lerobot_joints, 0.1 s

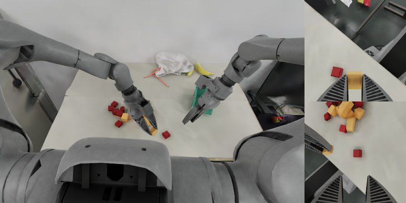R joints 46 -57 -148 -101 102 -57 31, 402 -211 171, -13 43 -89, 53 -73 -43, 51. L joints -24 34 132 -108 -38 0 -41, 379 -41 109, -18 -43 -88, -71 68 -18, 30. Camera -86 -37 821, 67 0 -74, 4 -100 3
{"right_j1.pos": 46.1, "right_j2.pos": -57.0, "right_j3.pos": -147.7, "right_j4.pos": -101.3, "right_j5.pos": 102.2, "right_j6.pos": -57.4, "right_j7.pos": 30.8, "right_grip.pos": 42, "left_j1.pos": -23.9, "left_j2.pos": 33.7, "left_j3.pos": 131.7, "left_j4.pos": -107.7, "left_j5.pos": -37.5, "left_j6.pos": -0.2, "left_j7.pos": -40.5, "left_grip.pos": 25}

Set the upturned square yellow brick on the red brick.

{"right_j1.pos": 44.3, "right_j2.pos": -57.0, "right_j3.pos": -147.3, "right_j4.pos": -99.8, "right_j5.pos": 102.7, "right_j6.pos": -56.5, "right_j7.pos": 33.3, "right_grip.pos": 43, "left_j1.pos": -23.0, "left_j2.pos": 36.3, "left_j3.pos": 132.1, "left_j4.pos": -106.8, "left_j5.pos": -37.9, "left_j6.pos": -3.0, "left_j7.pos": -40.5, "left_grip.pos": 0}
